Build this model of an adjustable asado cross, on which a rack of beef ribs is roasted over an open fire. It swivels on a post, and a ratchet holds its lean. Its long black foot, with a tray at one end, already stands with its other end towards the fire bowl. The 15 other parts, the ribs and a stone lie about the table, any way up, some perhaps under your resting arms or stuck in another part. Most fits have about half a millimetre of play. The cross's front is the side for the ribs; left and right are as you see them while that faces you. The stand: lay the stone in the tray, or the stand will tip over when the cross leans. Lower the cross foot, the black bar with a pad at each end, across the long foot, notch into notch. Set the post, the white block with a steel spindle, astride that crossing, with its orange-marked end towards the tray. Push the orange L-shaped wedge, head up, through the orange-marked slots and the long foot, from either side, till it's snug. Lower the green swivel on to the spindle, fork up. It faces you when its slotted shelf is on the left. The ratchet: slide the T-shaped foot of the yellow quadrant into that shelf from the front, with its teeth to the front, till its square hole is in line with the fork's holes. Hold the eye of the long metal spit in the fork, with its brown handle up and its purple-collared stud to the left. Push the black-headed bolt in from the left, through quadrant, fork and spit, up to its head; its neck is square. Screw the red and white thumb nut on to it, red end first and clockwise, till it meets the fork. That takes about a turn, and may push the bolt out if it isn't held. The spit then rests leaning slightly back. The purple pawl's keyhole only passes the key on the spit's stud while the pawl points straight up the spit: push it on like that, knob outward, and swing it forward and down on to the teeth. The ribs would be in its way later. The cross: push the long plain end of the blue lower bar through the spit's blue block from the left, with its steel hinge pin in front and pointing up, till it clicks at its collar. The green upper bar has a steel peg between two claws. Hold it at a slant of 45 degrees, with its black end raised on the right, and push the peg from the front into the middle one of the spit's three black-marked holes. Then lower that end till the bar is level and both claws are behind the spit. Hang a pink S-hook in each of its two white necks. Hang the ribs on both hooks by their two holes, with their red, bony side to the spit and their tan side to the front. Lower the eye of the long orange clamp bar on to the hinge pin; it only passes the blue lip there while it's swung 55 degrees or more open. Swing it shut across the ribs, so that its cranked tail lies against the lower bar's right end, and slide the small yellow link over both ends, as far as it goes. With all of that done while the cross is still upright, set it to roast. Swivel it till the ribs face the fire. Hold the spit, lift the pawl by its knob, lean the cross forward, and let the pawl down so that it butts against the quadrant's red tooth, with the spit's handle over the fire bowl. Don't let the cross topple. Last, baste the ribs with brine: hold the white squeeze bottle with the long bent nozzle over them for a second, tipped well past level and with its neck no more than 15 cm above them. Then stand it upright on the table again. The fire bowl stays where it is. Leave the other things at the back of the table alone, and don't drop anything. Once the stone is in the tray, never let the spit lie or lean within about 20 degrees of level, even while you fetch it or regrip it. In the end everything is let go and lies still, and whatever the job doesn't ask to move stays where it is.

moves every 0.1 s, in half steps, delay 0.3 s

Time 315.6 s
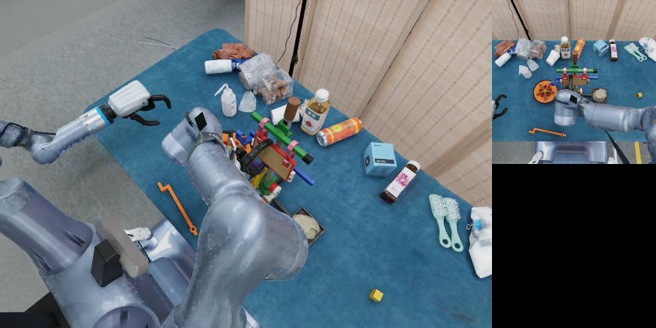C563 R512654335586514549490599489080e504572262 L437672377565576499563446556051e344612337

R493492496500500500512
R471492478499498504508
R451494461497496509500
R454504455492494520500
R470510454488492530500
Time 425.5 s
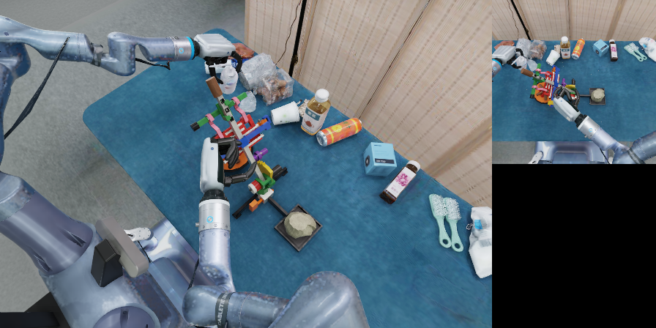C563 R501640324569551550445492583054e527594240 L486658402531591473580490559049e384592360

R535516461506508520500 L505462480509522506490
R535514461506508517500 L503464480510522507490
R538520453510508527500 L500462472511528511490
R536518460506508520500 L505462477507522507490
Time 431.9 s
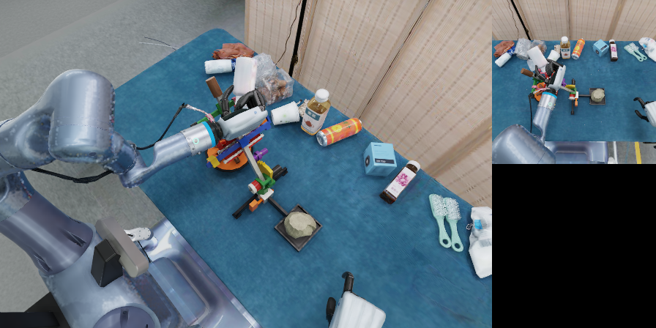C563 R551671258493576565538441572054e524608189 L498631365495514599597524502049e449570297

L500488500459500505490
L499488501460500506490
L499490504462500505490
L499490504460500503490
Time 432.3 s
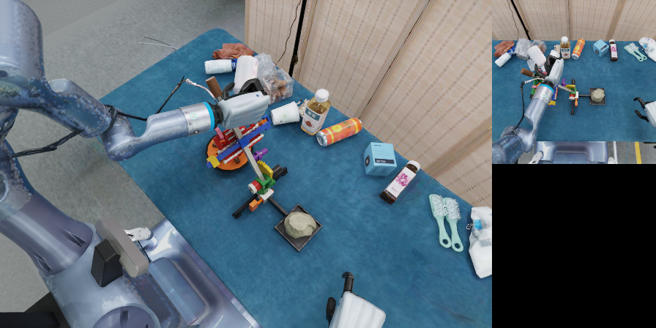C563 R551671258493576565538441572055e524608189 L498629364494542591596526494049e436551305

L499490504459500505490
L499488504460500506490
L497490506460500506490
L496492507460500506490
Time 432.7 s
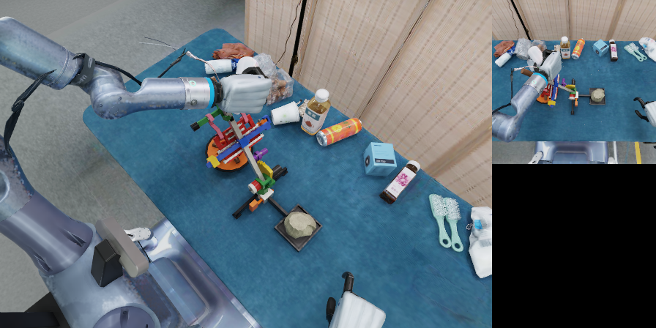C563 R551671258493576565538441572055e524608189 L498627364493565575596526487049e420541315

L493492510460500506490
L494492509460500506490
L493494510460498506490
L493494507458498506490
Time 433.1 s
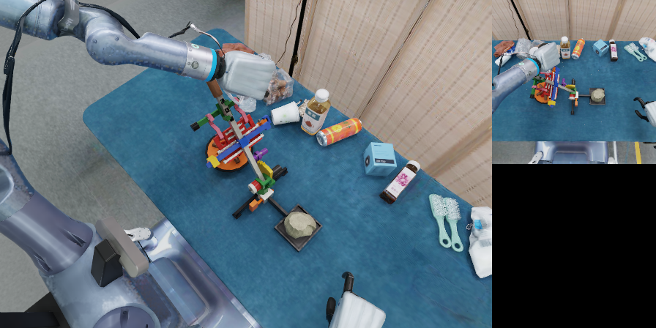C563 R551671258493576565538441572055e524608189 L499624364491584554595524479049e407541328

L496496504458500506490
L497498506456498505490
L499500507458496503490
L509510523466484498490
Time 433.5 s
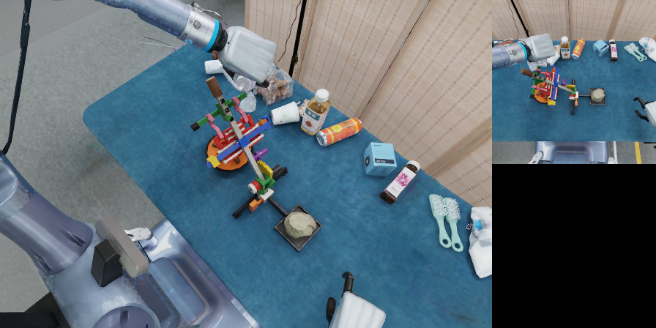C563 R551671258493576565538441572055e524608189 L499622366488595529594521472049e402548339

L519518532473474493490
L525522544480468492490
L526522551484464490490
L526522551486464489490
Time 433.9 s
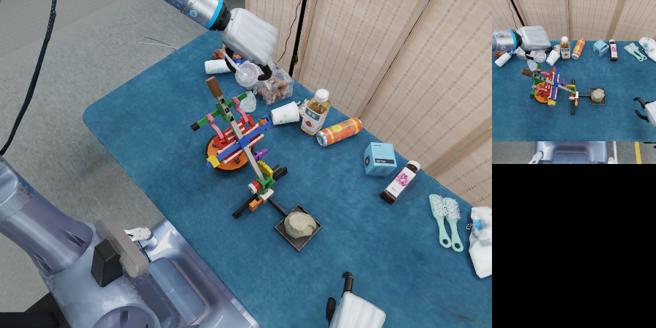C563 R551671258493576565538441572055e524608189 L500621369488599502596512475049e406555345

L526522551487464487490e506524514
L523524551486464489490e507524513
L522526549489464489490
L515530548487464487490
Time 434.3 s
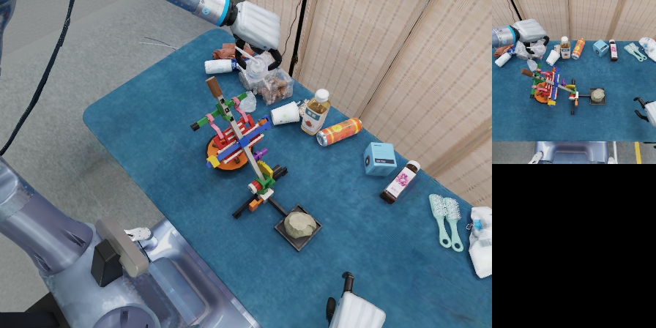C563 R551672258493576565538441572055e524608189 L506625378497599488600503499049e409559347

L510532544487464487490
L501538542486464489490
L493540538486464489490
L482548536484464487490
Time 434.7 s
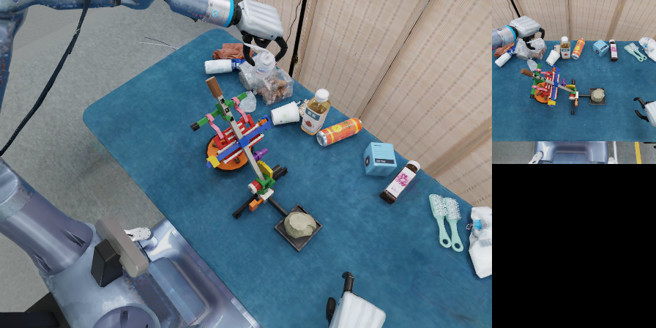C563 R551672258493576565538441572055e524608189 L511629387511597479597495524049e410563349

L472552534486464489490
L462556527486466489490
L458556523487466487490
L466542517491476492490
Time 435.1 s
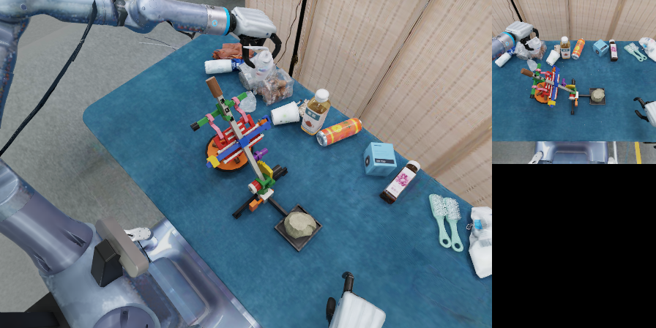C563 R551672258493576565538441572055e524608189 L509637395525593473587490549049e410566351

L462540513493482493490
L456544508493480490490
L445558511491476492490
L445552511491478492490
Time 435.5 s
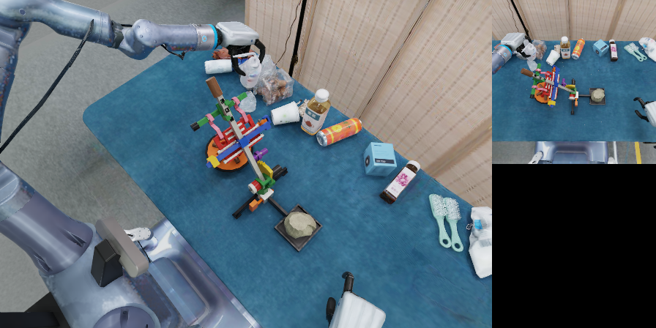C563 R551672258493576565538441572055e524608189 L502647398538589472575489566049e405571355

L444550509491478492490
L441554506491478492490
L460538503494486494490
L460538503494486494490
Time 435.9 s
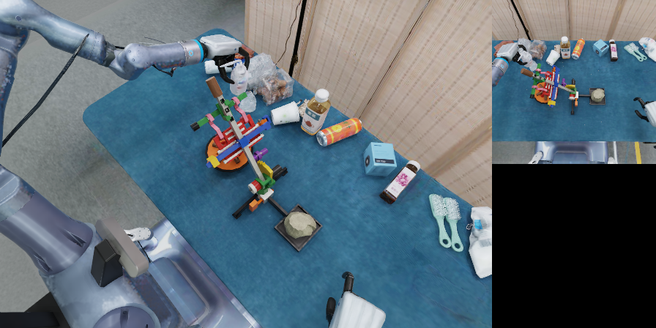C563 R551672258493576565538441572055e524608189 L492656400548584474563488577049e399578358

L456542505493482493490
L441558504490480493490
L460536503494486494490
L460536503494486494490e484526502
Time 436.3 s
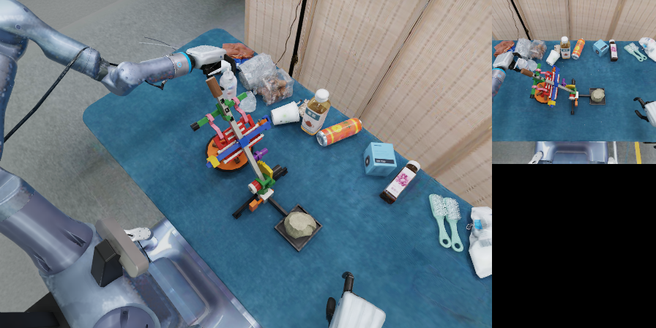C563 R551672258493576565538441572055e524608189 L483664401555580476552489585049e393585360

L455542503494482492490
L439560505491480494490
L459540502493486496490
L462538502494486494490
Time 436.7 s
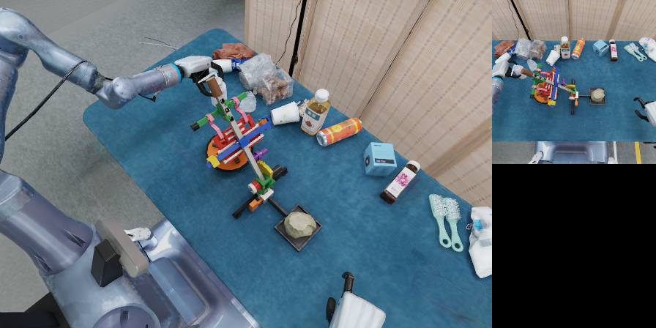C563 R551672258493576565538441572055e524608189 L475672402562576479541491591049e389591361

L459540502494484492490
L455544501493484496490
L465534505494488497490
L475524503496492496490
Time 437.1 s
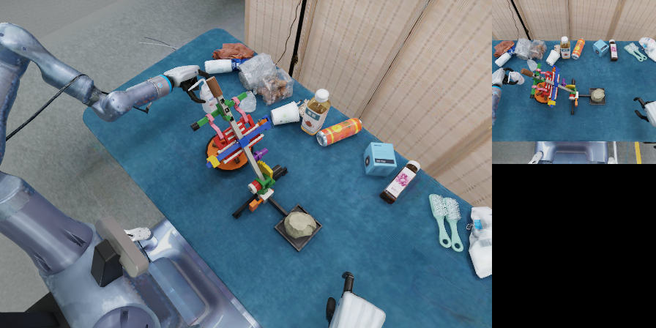C563 R551672258493576565538441572055e524608189 L466680402568572483530494595049e385599361

L484524502
L492524500500498500490
L496524499
L496520499
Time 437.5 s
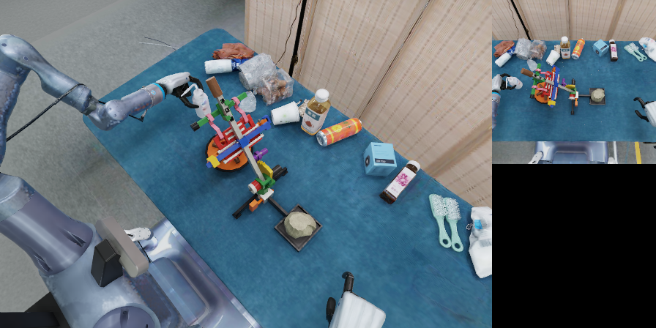C563 R551672258493576565538441572055e524608189 L460686403571569486523497597049e382604360

L496518499499498499490
L494518497
L494520497
L496516499
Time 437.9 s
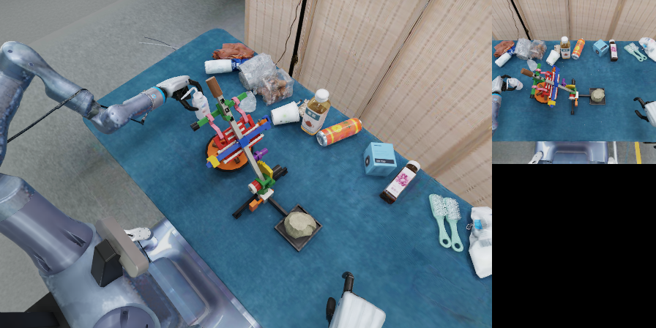C563 R551672258493576565538441572055e524608189 L459690403571569487522497598049e382607359

L497510497
L499506499
L497504500
L499504499
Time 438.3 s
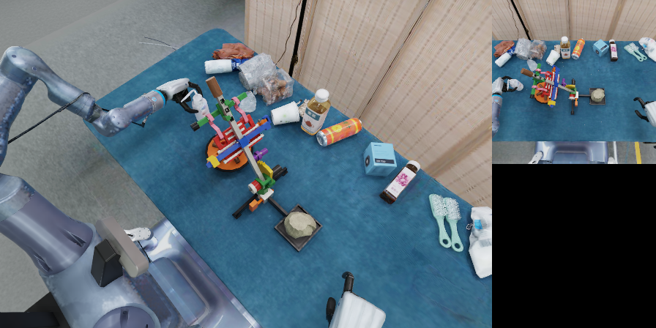C563 R551672258493576565538441572055e524608189 L459692403572568487521497598049e382610359

L499504499
hold
hold
hold
hold
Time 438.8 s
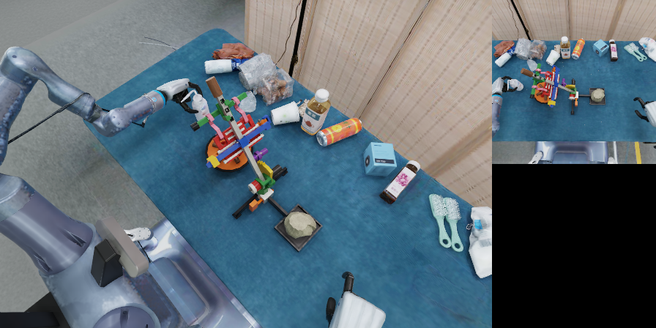C563 R551672258493576565538441572055e524608189 L459693403572568487521497598049e382610359

hold
L503506500499498504490
L506510500499496507490
L508510500500496506490
L506510500
L501512501
L501506501
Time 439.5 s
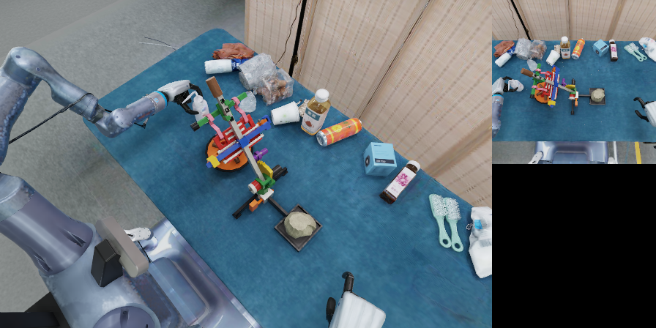C563 R551672258493576565538441572055e524608189 L459695403570571487520498598049e384610359

hold
hold
hold
L500500497500500503515
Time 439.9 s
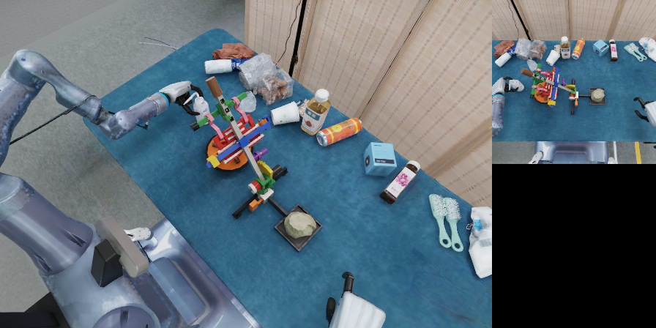C563 R551672258493576565538441572055e524608189 L459696403569571488519498598049e385611359

L500500497500500503515
L500502500500500500514
L500500500500500500505
hold
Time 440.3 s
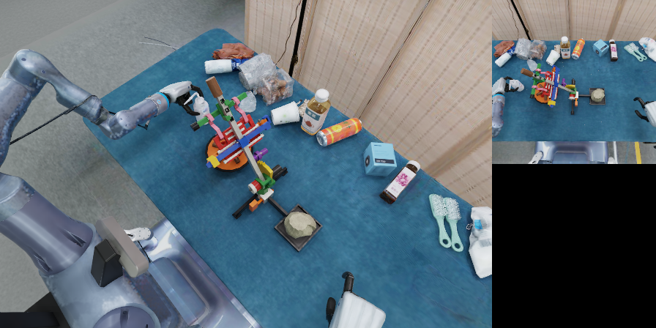C563 R551672258493576565538441572055e524608189 L459696403569572488519498598050e385611359

hold
hold
L497498497500500500523
L494494494500500500523
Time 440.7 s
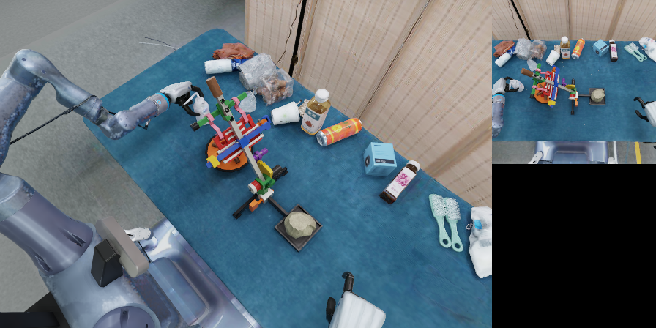C563 R551672258493576565538441572055e524608189 L459696403569572488519498598052e385611359

L494496497500500500514
L496498501500500500505
L477478503503500500500
L458456503506502500500
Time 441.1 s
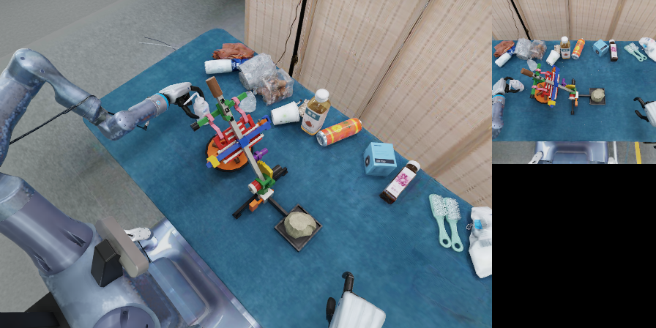C563 R551672258493576565538441572055e524608189 L459696402569572488519499598071e385610359

L442444491516512501493
L439446468524520501493
L444454457528524502493
L453456460530524501495
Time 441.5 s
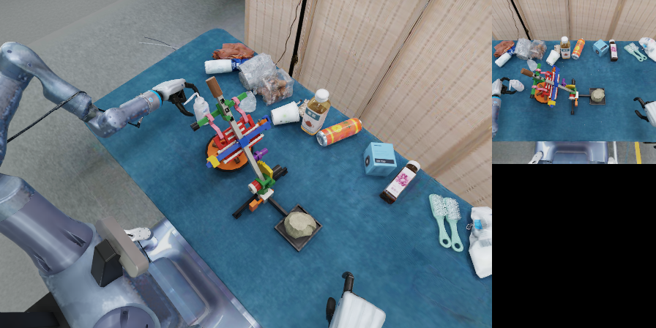C563 R551672258493576565538441572055e524608189 L454690401568572488522496598071e379607359

L466462461528524500500
L471468461528524500500
L478472459530526498494
L481476462530524498494
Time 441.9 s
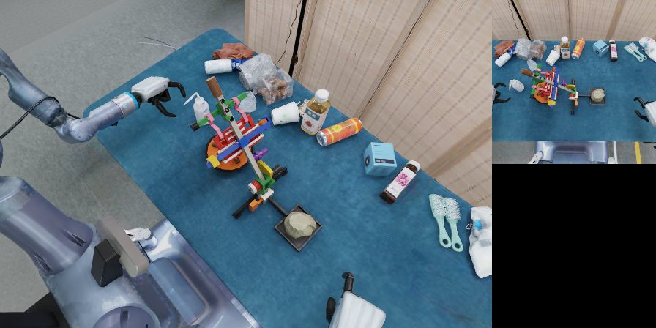C563 R551672258493576565538441572055e524608189 L444681393566575491537478590067e367604356

L490488476517514500500
L494490477514514500495
L493486476518516498495
L490488476518516498500
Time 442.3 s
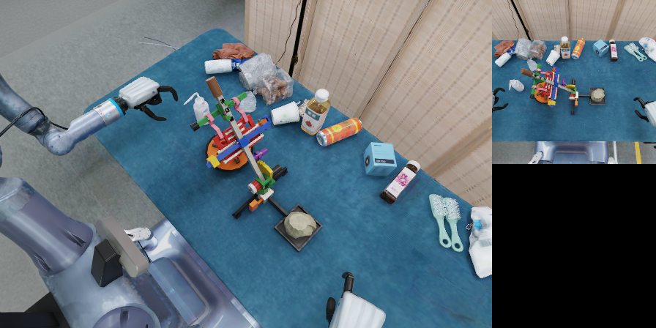C563 R551672258493576565538441572055e524608189 L440676386565576494551462577062e361605353

L496492484510508498500
L497494489507506498495
L497492486507508498495
L496492484510510498500
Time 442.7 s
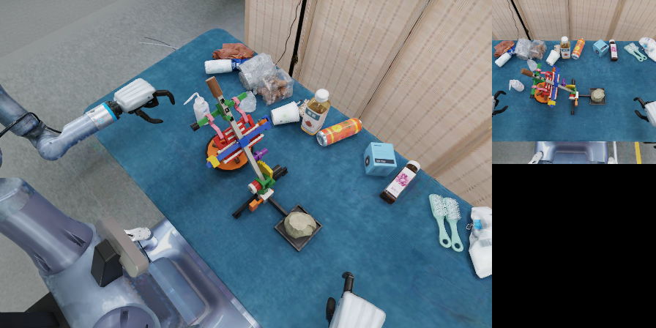C563 R551672258493576565538441572055e524608189 L438674382565576496558454567057e359606351

L496492487510508498500
L496494487508508500500
L496494487508508500500
L497496492506506500500
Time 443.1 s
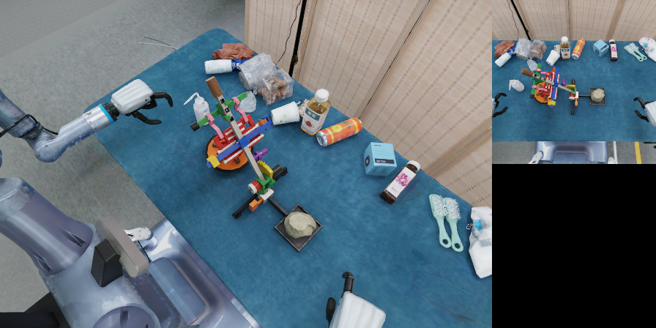C563 R551672258493576565538441572055e524608189 L438673379565576497561450561053e358607351

hold
hold
hold
hold
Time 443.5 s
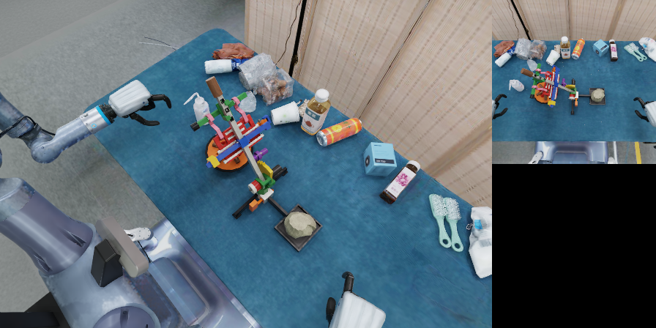C563 R551672258493576565538441572055e524608189 L437672377565576498563447556053e357607350

hold
hold
hold
hold
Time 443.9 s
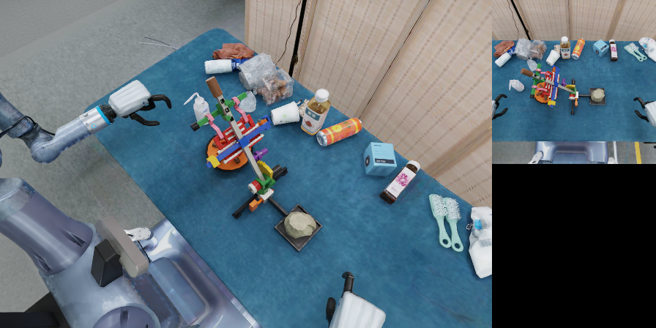C563 R551672258493576565538441572055e524608189 L437672377565576498564447556053e357607350

hold
hold
hold
hold
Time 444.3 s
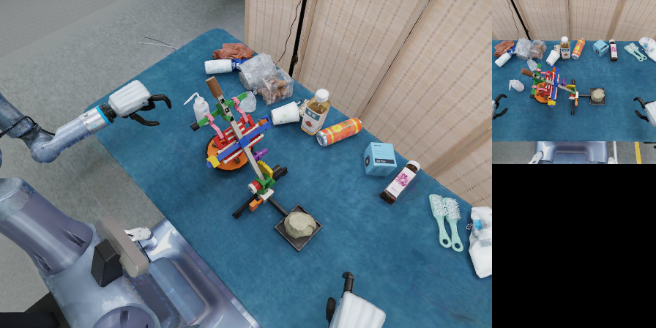C563 R551672258493576565538441572055e524608189 L437672377565576498564447556053e357607350

hold
hold
hold
hold
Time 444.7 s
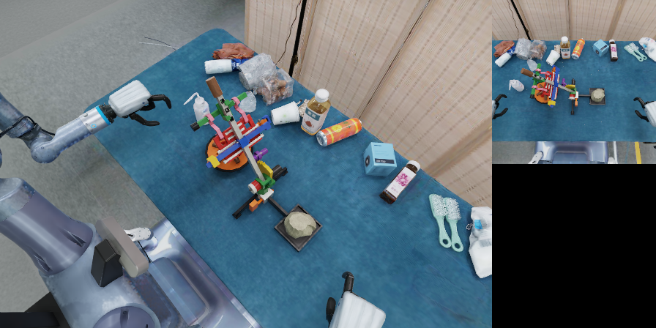C563 R551672258493576565538441572056e524608189 L437672377565576498564447556053e357607350

done
